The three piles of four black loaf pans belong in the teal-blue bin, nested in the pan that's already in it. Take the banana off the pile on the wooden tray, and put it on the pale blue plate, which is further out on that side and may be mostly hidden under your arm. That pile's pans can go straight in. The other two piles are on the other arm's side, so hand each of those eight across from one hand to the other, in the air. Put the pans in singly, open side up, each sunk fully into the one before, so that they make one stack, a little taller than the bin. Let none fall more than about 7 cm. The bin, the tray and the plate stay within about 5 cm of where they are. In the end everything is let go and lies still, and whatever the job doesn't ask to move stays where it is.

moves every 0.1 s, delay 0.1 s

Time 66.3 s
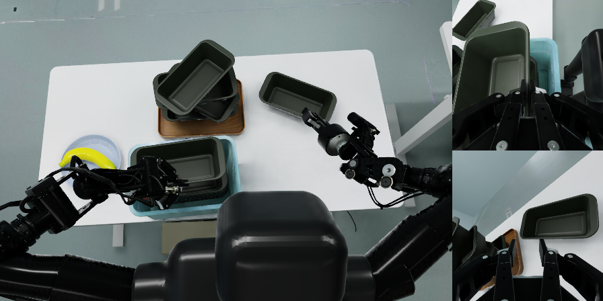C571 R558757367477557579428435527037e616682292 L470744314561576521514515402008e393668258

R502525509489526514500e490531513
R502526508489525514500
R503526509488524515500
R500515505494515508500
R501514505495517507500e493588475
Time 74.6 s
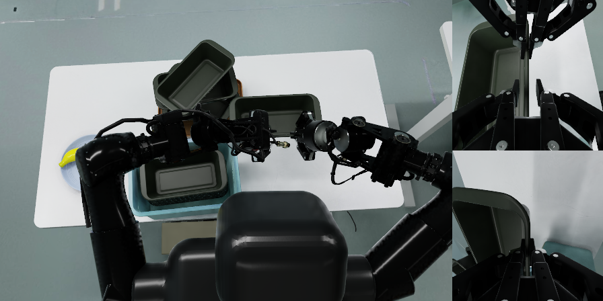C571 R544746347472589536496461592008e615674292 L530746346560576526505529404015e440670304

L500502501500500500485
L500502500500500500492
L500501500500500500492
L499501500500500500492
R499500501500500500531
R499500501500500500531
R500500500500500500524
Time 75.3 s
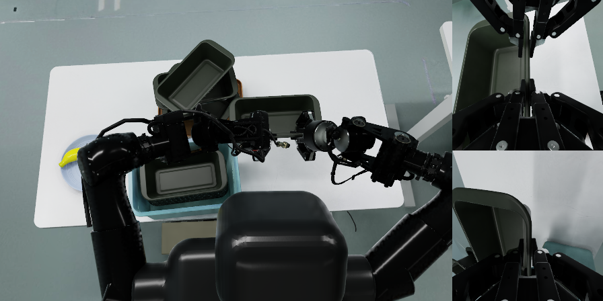C571 R544746347472589536496461592023e615674292 L530746347560575526505529404009e440671305

R500500499499500500506e497488499
R502487493e499479493
R504472490
R505470488 L485499493499499500492
R505473489 L470499485
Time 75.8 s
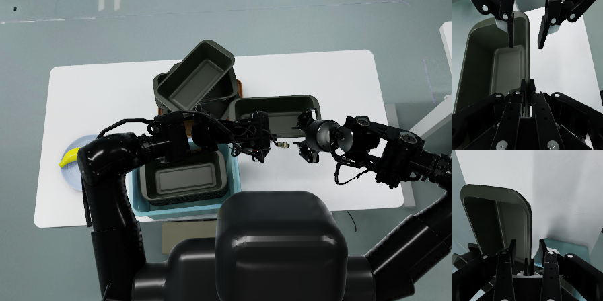C571 R544739344472589536495462592038e615668289 L529746346560576526505529404009e438670304

R516485498502497498500e505482482 L451498478498497499492
R527495507503494496500e506485481 L441496474498497498492
R539498513504493494540 L435496472498496498492
R543498515505492493540 L435496472498496498492
R549500515505491493530 L435496471498496499492
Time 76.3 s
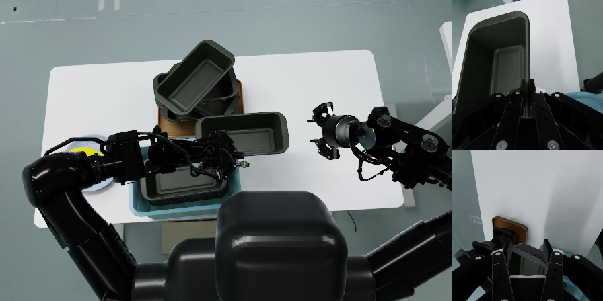C571 R556734346474589537482457589059e618662281 L504747332561576524508525403009e416667292

R551498517505490492511 L435495472498496499492
R544496516505492493500 L437495472498496498492
R535496513505493495500 L437495473498495498492
R519499506502497498500 L447495477498495498492
R507500501e495491498 L457495483499496498492
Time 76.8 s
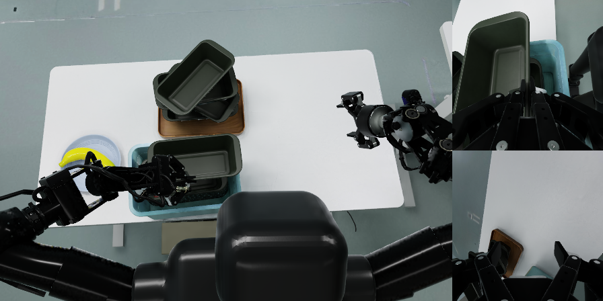C571 R577734353479589542462454580079e619657274 L470746315560577523512519403009e394668262

Re494490500 L477496492
L492497500
L500498502
hold
hold
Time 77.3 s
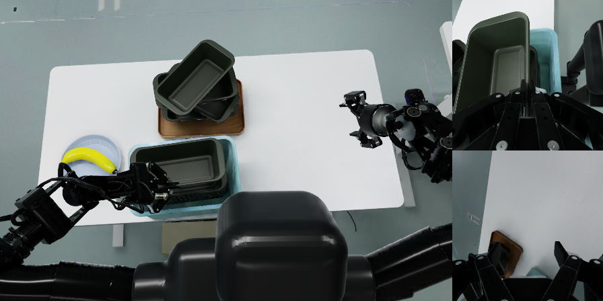C571 R577734353479589541463454581079e618655274 L464745313561576524514519403009e391670251

hold
hold
hold
L500513501502500499492
L499525503504500499492
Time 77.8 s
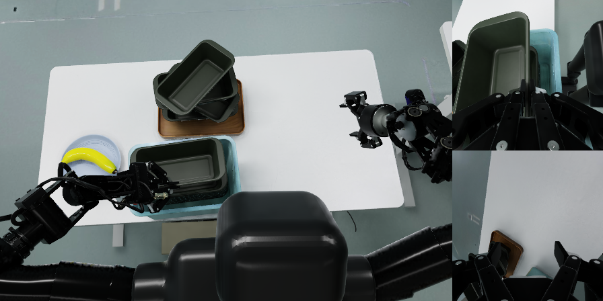C571 R577734353479589541463454581079e618655274 L465746314562574526514522403009e392671254

L497541499
L499548497
L500541495
L500529494
L500514496500501501538
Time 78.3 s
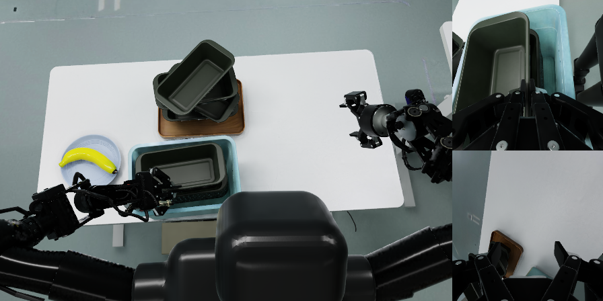C571 R577734353479589541463454581080e617655274 L464763314562574527514523404009e393672262

L499506497500500501538
L499502498500500500530
L499502498499500500510
L498487499
L499472499
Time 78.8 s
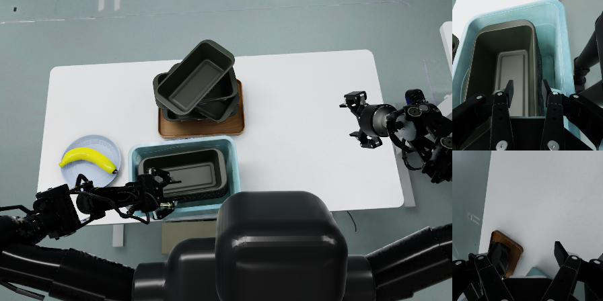C571 R577734353479589541463454581080e617655274 L464763313561575526513522403044e393672263

L503463514502496500493
L506465524502492499493
L512471541503487499495
L516476555503483499500
L520482561502483499500
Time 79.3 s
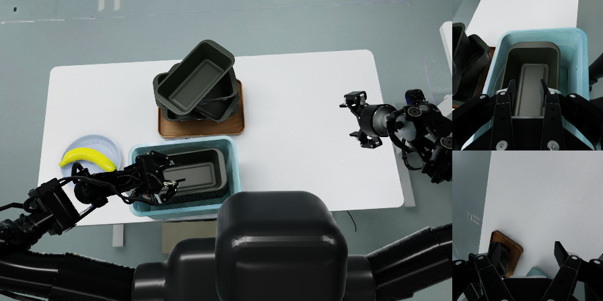C571 R577734353479589541463454581080e617655274 L467747329556573540533524409039e395669264

L521486562502483499500
L522488563502482500500
L522490562502482500500
L523491561502482499500
L523492560502482499500
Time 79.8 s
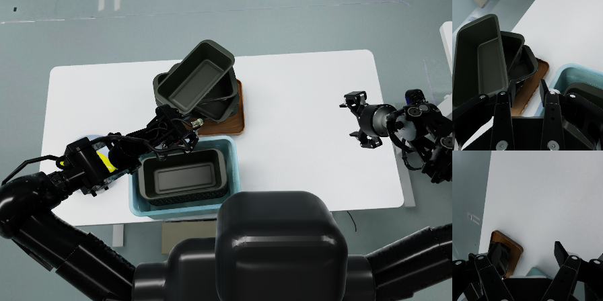C571 R577734353479589541463454581080e617655274 L475739362540569560564526428039e408667285

L520494550501485499500
L517496540501489500500e530511526
L510500521500494500500e516509514
L505503505
L500504499
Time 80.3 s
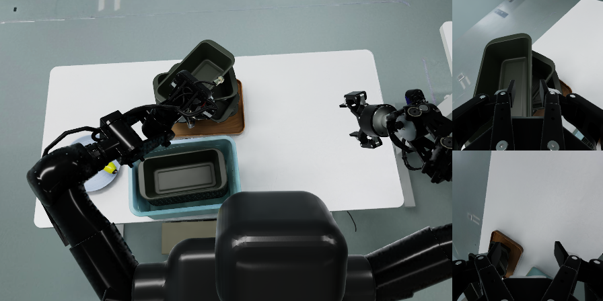C571 R577734353479589541463454581080e617655274 L482736379530567567576526440039e419670296

L499502500
L499502499
L499502499
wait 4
L501516505
L502531511
L504533509499501500487
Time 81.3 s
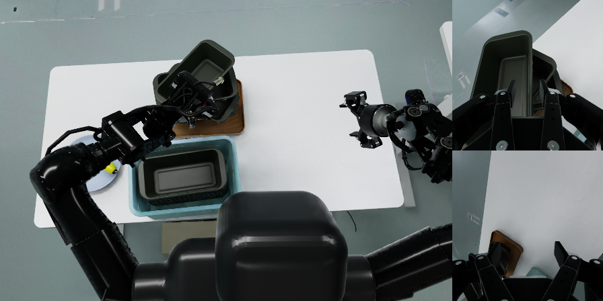C571 R577734353479589541463454581080e617655274 L481740380530567568576526441039e420671297

L505526506499501500487
L503513504500501500466
L502505501500501500472
L501500501501500500485
L501500501500500500492
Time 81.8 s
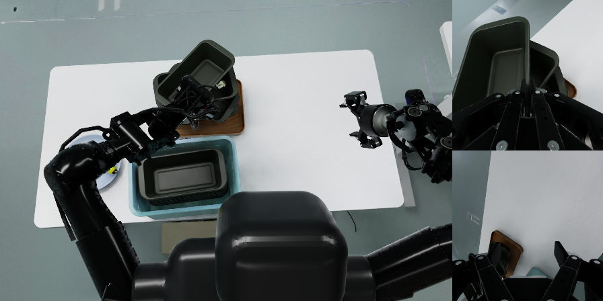C571 R577734353479589541463454581080e617655274 L482749383530568567575526440009e422676300

L501487498500501500492
L500475496500501500492
L494474480501506499492
L488482465502512499492
L480493449501515499492
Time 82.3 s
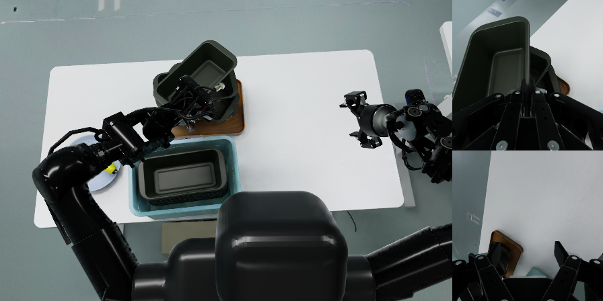C571 R577734353479589541463454581080e617655274 L482743376535569564570526434008e418673296

L477496443501516498492
L477500438500517498492
L476501439500517498492
L477502440501517498492
L477502441501516498492
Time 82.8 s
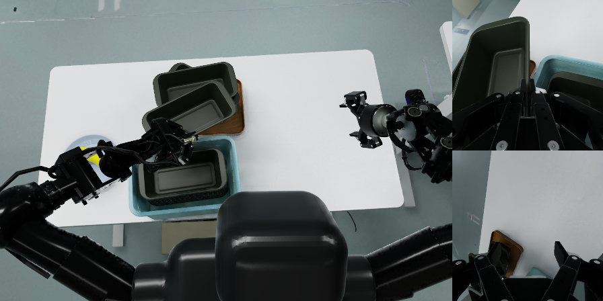C571 R577734353479589541463454581080e617655274 L472745342557568547542525413008e399670273

L477503439500516498492
L477504439500517499492
L481503451500513499492
L485502462500509498492
L492500481501505499492
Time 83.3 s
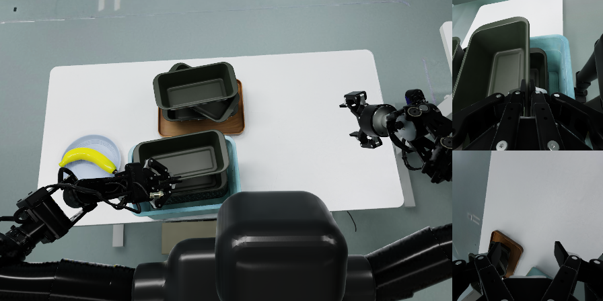C571 R577734353479589541463454581080e617655274 L464747314569567528516524404008e391672252

L496499495
hold
hold
L501498501
L501498501
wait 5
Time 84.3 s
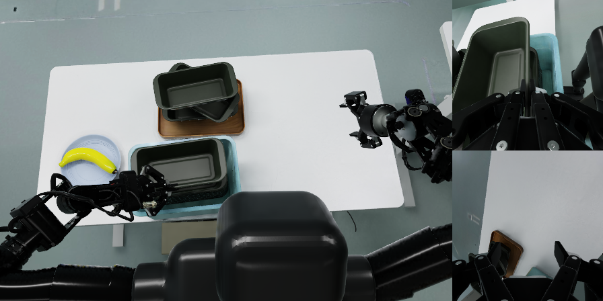C571 R577734353479589541463454581080e617655274 L463747312569567527515524404008e391672250

L499508501502500499492
L498516501503500499492
L498530498
L499536498
L500533496
L501526495
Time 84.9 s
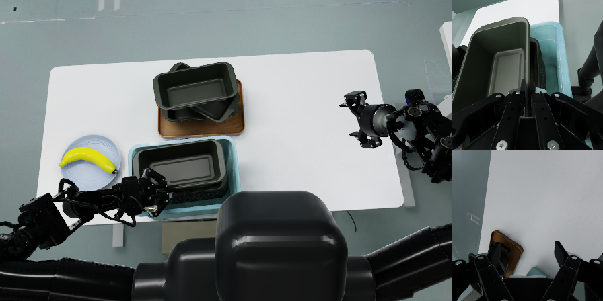C571 R577734353479589541463454581080e617655274 L463759313570565531516528405008e391673256

L501514496499500500538
L500506497499500500538
L499502498499500500530
L499502498499500500511
L499488498
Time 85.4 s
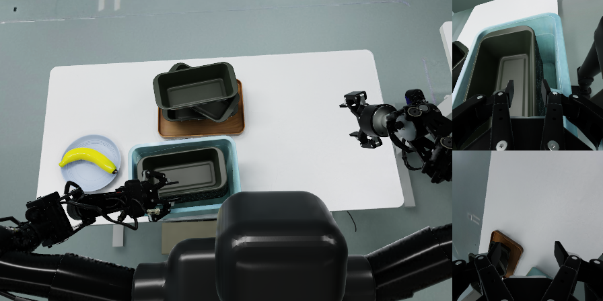C571 R577734353479589541463454581080e617655274 L463761313570565530515528405044e391674259

L499475499
L501471515502499500492
L502476527504499501492
L504485544504499502495
L506491557505499502500
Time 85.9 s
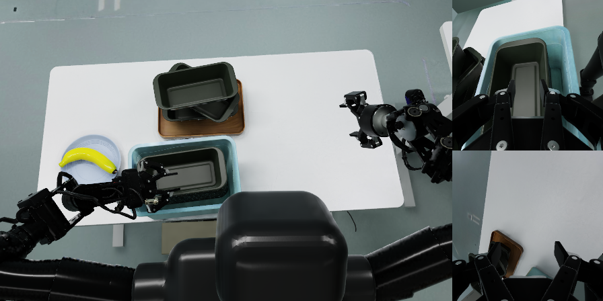C571 R577734353479589541463454581080e617655274 L463751320569565532517529406039e392672257

L508498563505499503500
L510502563505500503500
L511504563505500502500
L510506563505499502500
L510507562504499503500
